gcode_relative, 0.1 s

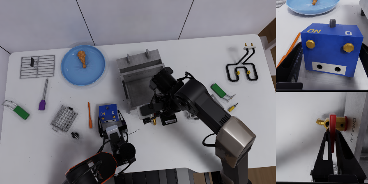R 275 -56 135, -7 33 -94, 98 18 -1, 8. L 301 124 48, 96 23 -17, 23 -97 -5, 77. Camera 168 20 837, 27 -3 -96, -10 -100 0

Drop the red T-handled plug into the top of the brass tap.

T1 G91 G1 X0.0 Y0.0 Z0.0 A0.0 B0.0 C0.0 S0.0
T2 G91 G1 X0.0 Y0.0 Z0.0 A0.0 B0.0 C0.0 S41.7
